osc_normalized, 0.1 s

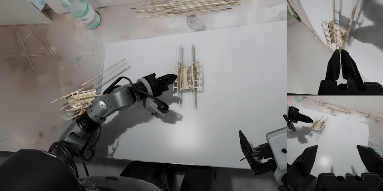R 175 -275 179, 74 33 -58, 40 -92 -1, 82. L 310 -63 57, 48 -64 -60, 1 69 -72, 4. Camera 145 -187 685, 16 31 -94, 7 -95 -30

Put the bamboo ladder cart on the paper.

[0.000, 0.000, 0.000, 0.000, 0.000, 0.000, -1.00, 0.001, 0.000, -0.013, -0.004, -0.002, 0.005, 1.00]
